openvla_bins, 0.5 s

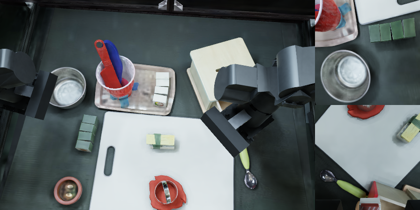R 194 45 668, -20 51 84, -60 -74 30, 21. L -306 -22 713, 31 22 92, -27 95 -13, 43. Camera 796, 0 -35 -94

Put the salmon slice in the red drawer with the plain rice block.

134 105 148 128 142 164 0 128 128 128 128 128 128 146
